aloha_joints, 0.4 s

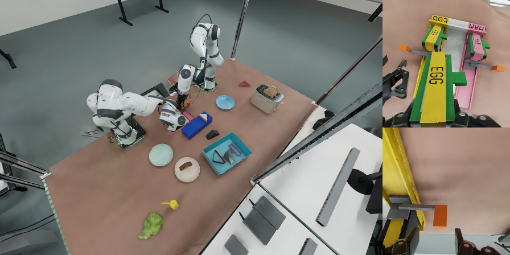R joints -17 24 65 -143 16 124 42, 119 -177 103, -72 4 -69, -5 -100 -1, 48. L joints -93 14 28 -105 -20 113 113, 182 -43 253, -21 -2 -98, -18 98 2, 44. Camera 871 -572 1204, -40 38 -83, 68 73 0
[-1.621, 0.247, 0.483, -1.838, -0.356, 1.978, 1.981, 0.53, -0.300, 0.414, 1.129, -2.488, 0.275, 2.159, 0.736, 0.57]

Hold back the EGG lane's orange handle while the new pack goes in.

[-1.570, 0.334, 0.428, -1.824, -0.427, 1.992, 2.247, 0.05, -0.308, 0.396, 1.140, -2.494, 0.276, 2.159, 0.736, 0.57]
